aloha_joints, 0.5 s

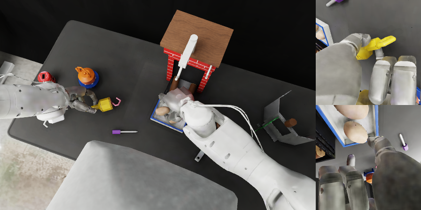R joints 71 -26 -4 78 -117 6 -8, 450 31 74, 1 19 -98, -89 -45 -10, 41, tips -49 -73 198, -47 -121 197, -22 -78 96, -3 -81 91, 17 -87 82. L joints 101 -52 -60 84 -34 -12 -2, 384 301 40, -20 -55 -81, 72 49 -50, 16, tips -39 90 191, -39 114 192, -17 82 97, 2 84 90, 22 86 82. Camera 197 -12 875, 30 9 -95, 28 -96 0
[1.758, -0.907, -1.051, 1.466, -0.590, -0.215, -0.043, 0.17, -0.039, 0.090, 0.191, -0.039, 0.114, 0.192, -0.017, 0.082, 0.097, 0.002, 0.084, 0.090, 0.022, 0.086, 0.082, 1.231, -0.459, -0.073, 1.358, -2.040, 0.109, -0.132, 0.43, -0.049, -0.073, 0.198, -0.047, -0.121, 0.197, -0.022, -0.078, 0.096, -0.003, -0.081, 0.091, 0.017, -0.087, 0.082]

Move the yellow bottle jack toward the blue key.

[1.837, -0.949, -1.075, 1.530, -0.613, -0.200, -0.077, 0.00, -0.039, 0.090, 0.191, -0.039, 0.114, 0.192, -0.017, 0.082, 0.097, 0.002, 0.084, 0.090, 0.022, 0.086, 0.082, 1.231, -0.459, -0.073, 1.358, -2.040, 0.109, -0.132, 0.45, -0.049, -0.073, 0.198, -0.047, -0.121, 0.197, -0.022, -0.078, 0.096, -0.003, -0.081, 0.091, 0.017, -0.087, 0.082]
